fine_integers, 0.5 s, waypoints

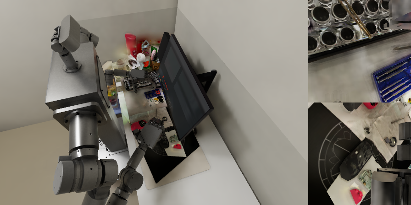R 267 -184 139, 7 28 -96, -96 -23 -14, 60, tips -61 -57 143, -75 -126 141, -50 -144 139, -6 -90 63. L 317 239 50, -15 -32 -94, 97 15 -20, 123, tips -61 50 146, -92 187 128, -72 216 121, -11 105 32. Camera 181 -537 973, 16 55 -82, 96 -28 0
26684,-18357,13931,-22714,17552,1608,6045,-6088,-5682,14306,-7495,-12617,14132,-5044,-14365,13921,-565,-8993,6344,31683,23866,5011,19120,23140,-5270,12328,-6116,4991,14588,-9157,18682,12755,-7192,21611,12053,-1106,10487,3244

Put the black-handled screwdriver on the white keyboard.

26726,-18373,13996,-22719,17587,1568,6171,-6111,-5717,14293,-7450,-12538,14099,-5015,-14308,13899,-558,-9008,6397,33579,23930,4811,19178,23177,-4925,12393,-6074,4999,14577,-9093,18578,12782,-7241,21686,12015,-1110,10487,3231
